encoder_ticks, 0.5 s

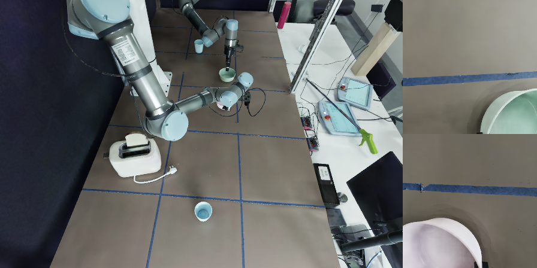R joints 47 -57 76 -71 140 55, 514 -228 41, -26 24 -94, -2 -97 -24, 3. L joints -41 -127 -77 -120 -124 -66, 535 152 43, 0 -24 -97, -2 -97 24, 3. Camera 418 -1135 1015, -3 58 -82, 100 6 1
2580,1396,2911,1241,3643,2669,3,1581,603,1175,688,640,1294,3

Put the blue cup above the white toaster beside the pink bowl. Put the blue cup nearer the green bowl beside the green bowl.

2576,1399,2903,1249,3641,2674,40,1584,601,1184,681,638,1292,40
